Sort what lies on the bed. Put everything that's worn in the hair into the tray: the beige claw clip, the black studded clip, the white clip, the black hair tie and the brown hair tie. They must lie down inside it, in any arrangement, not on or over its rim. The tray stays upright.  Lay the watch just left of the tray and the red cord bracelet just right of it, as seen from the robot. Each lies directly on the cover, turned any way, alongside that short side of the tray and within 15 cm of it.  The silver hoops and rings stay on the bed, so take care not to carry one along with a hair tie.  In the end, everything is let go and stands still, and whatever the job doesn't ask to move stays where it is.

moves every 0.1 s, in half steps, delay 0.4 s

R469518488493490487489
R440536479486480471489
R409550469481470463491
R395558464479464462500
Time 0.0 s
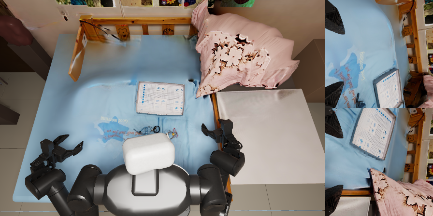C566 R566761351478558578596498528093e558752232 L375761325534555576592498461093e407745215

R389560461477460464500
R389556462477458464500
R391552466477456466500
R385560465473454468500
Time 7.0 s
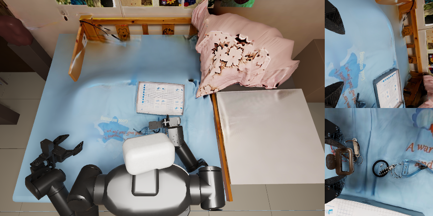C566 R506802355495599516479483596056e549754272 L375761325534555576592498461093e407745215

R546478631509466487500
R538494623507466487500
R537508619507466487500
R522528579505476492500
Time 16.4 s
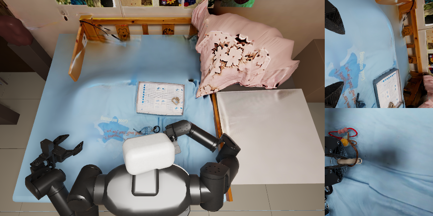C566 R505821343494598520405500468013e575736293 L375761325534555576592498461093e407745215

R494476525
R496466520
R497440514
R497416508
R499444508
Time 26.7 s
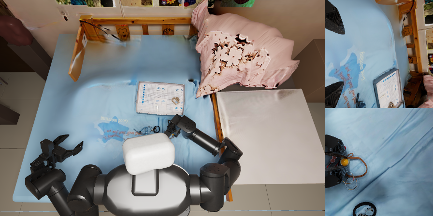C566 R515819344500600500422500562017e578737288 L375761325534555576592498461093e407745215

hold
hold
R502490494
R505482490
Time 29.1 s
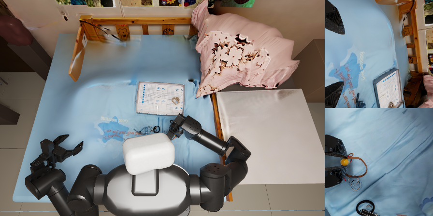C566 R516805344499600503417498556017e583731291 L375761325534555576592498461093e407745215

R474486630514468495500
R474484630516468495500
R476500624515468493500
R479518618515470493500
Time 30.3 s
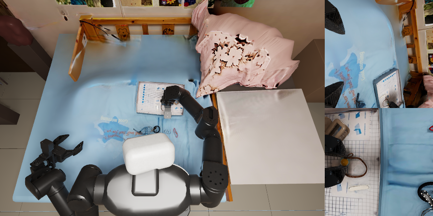C566 R504812399498597526400497501017e546714322 L375761325534555576592498461093e407745215

hold
hold
hold
hold
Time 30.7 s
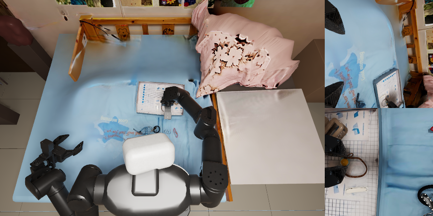C566 R503813398498597525400498501017e545714322 L375761325534555576592498461093e407745215

R500500500500500500514
R500500500500500500513
R500500500500500500510
hold
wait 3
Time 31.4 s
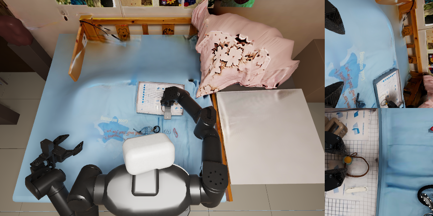C566 R503813398498597525400498501028e545714322 L375761325534555576592498461093e407745215

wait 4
R503464492498496498488
R505426484496492494488
R516428447495484492491
R526452402491476489500
R536492371487472487500
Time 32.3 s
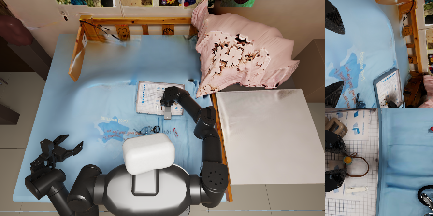C566 R504811397499597524400499499026e548714322 L375761325534555576592498461093e407745215

R532508369487472487500
R536516365487472487500
R536518365485474487500
R533530381485476489500
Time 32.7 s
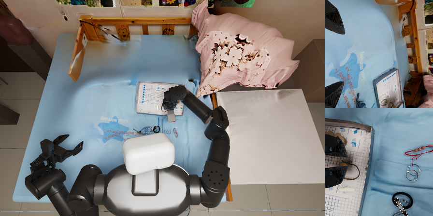C566 R509800380504598519401507485018e562714319 L375761325534555576592498461093e407745215

R530542399487476489500
R524548442491484491500
R514548477494490496500
R506528494
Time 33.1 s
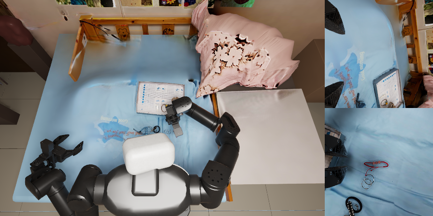C566 R516803355510599510407513465018e573718312 L375761325534555576592498461093e407745215

R504510496
R498502496
hold
hold
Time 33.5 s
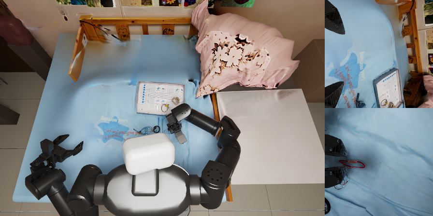C566 R520812347514599507411515457018e574720310 L375761325534555576592498461093e407745215

hold
hold
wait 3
R500504500
R502508500
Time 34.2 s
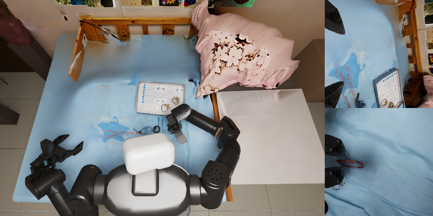C566 R520812347513599507411515457018e574721310 L375761325534555576592498461093e407745215

R502512500500502500500
R502508500
R502508500
R502510500
R502512500500502498500
R502508500
R502508500
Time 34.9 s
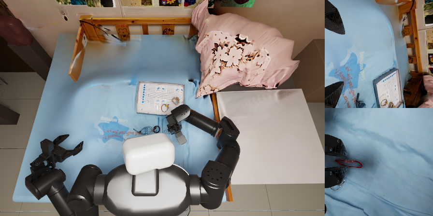C566 R520814347514599507411515457018e573721309 L375761325534555576592498461093e407745215

R504510502
R502512500
R502508500
R502508500
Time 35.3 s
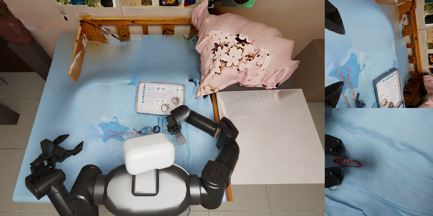C566 R520815347514599507411516458018e573722309 L375761325534555576592498461093e407745215

R502510502
R502510500
R502510500
R504510500
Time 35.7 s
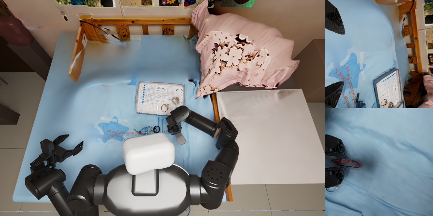C566 R520817347514599507411516458018e572723309 L375761325534555576592498461093e407745215

R504506500
hold
hold
hold
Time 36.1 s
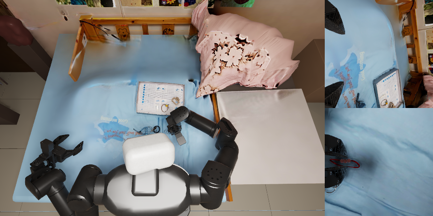C566 R521819347514599507411516458018e572723309 L375761325534555576592498461093e407745215

hold
R500502500500500500495
R500502500500500500495
R500500500500500500492
R500500500500500500493
R500500500500500500494
R500500500500500500495
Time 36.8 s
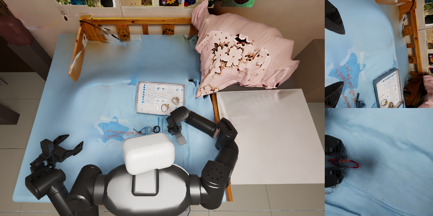C566 R521819347514599507411516458014e572723309 L375761325534555576592498461093e407745215

R500500500500500500495
R500500500500500500495
R500500500500500500495
R500500500500500500505
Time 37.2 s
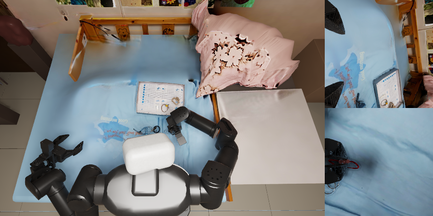C566 R521819347514599507411516458007e572723309 L375761325534555576592498461093e407745215

hold
hold
hold
R500490500
R500480500
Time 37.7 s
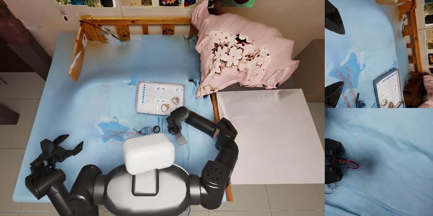C566 R521819347514599507411516458007e572723309 L375761325534555576592498461093e407745215

R500468504
R498460506
R498444506
R498430506
R499454508
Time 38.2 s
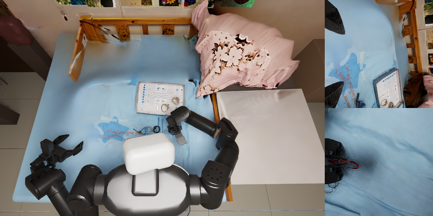C566 R521816346515599506411516458007e573722309 L375761325534555576592498461093e407745215

R499484508
R502496502
R502496502
hold
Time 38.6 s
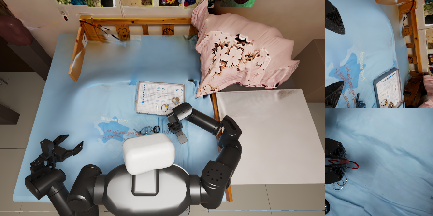C566 R521807347515599506411516458007e575719310 L375761325534555576592498461093e407745215

hold
hold
hold
hold
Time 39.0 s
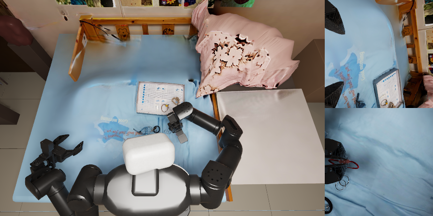C566 R521806347514599507411516458007e577718310 L375761325534555576592498461093e407745215

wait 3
R526494524502508502500
R552488548502514502500
R582482574506522500500
R591480585508524501500
R597478589506526502500
R597478587506526502500
R595478587508526501500
R597478587506526500500
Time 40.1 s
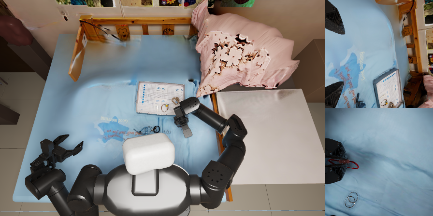C566 R535803360514599508406516471007e580714310 L375761325534555576592498461093e407745215

R595482585506526502500
R589486583508526501500
R567508559506522502500
R541526539504516502500
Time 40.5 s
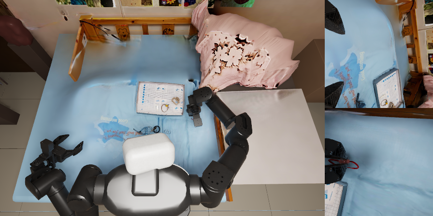C566 R555799377515598510402516489007e580708313 L375761325534555576592498461093e407745215

R521534514500510500500
R508530503
R500520498
R500508496
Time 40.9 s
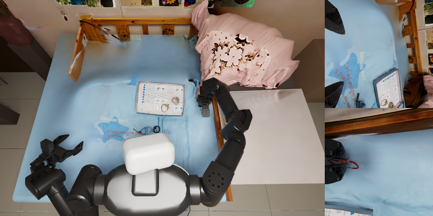C566 R569800391514598512401514505007e575704317 L375761325534555576592498461093e407745215

R500504496
R500504496
R500504496
R500504496
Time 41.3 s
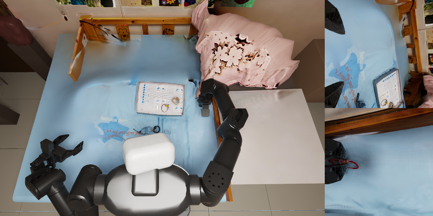C566 R569803392515598512401514507007e572705319 L375761325534555576592498461093e407745215

R502504496
R502504498
R502504498
R500504498
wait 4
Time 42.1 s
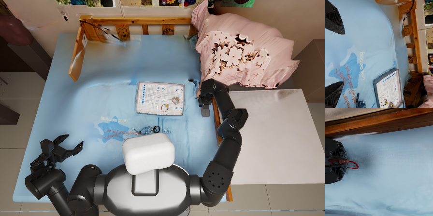C566 R570803391515598512401514507007e572705319 L375761325534555576592498461093e407745215

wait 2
R500504498
R500508498
R500512498
R500512498
R500512498
R500512498
R500512498
R500510498
